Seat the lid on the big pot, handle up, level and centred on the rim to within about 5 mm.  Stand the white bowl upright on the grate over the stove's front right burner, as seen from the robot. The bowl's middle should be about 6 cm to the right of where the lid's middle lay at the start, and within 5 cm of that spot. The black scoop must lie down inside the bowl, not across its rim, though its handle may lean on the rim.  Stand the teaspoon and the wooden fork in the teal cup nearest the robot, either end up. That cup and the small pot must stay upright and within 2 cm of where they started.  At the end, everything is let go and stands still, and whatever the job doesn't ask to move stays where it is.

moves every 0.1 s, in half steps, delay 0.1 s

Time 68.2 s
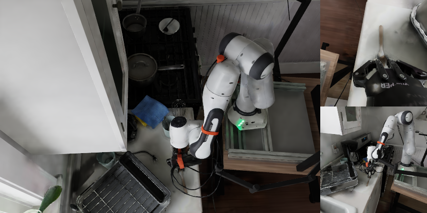C562 R525855345506594466402499480024e579707412

R503512503
R503512503
R503512503
R503512503
R503512503
R503512503
R503512503
R503512503
R503512503
R503512503
R503512503
R503512503
R503512503
R503512503
R503512503
R503512503
R503512503
R496484516506498500490
R489456528509496504490
R481414555524490509490
R478372579538486517490
R477336598549482523490
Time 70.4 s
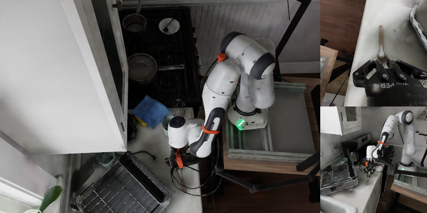C562 R522852348505596472403498475024e582705413

R481316609553482529490
R486310619555482530490
R485314625556482533490
R483322631558482533490
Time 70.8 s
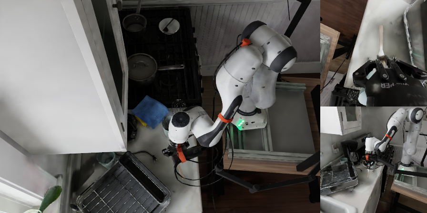C562 R516830359495600495409493460024e601699417

R479328636560482534490
R475336641562482535490
R474342644563482537490
R471360656566480539490
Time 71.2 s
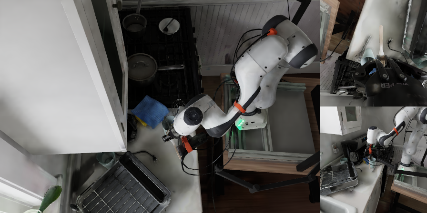C562 R511807374478596520417492446024e619698420

R471374669568476540490
R477408665562478535490
R486438658557482531490e597524495
R499462613539490522490e575520495
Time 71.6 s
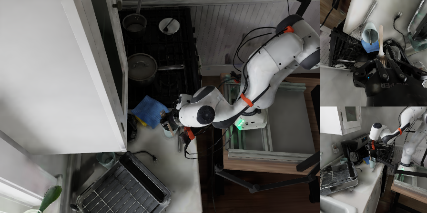C562 R504791394458581541426496433024e630699421

R508474572524494516490
R510478545513498511490
R508476533509500510490
R505476530507502509490
